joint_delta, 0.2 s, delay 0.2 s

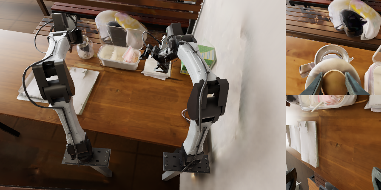R joints 14 108 101 -58 -36 31, 404 -30 209, 20 65 -74, -7 -74 -67, 97. L joints 16 120 105 -23 8 6, 580 369 196, 80 8 -60, 10 -100 -1, 29. Camera -148 -18 823, 52 1 -86, 6 -100 3

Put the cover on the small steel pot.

R492481477525519474501 L494553569459482478496
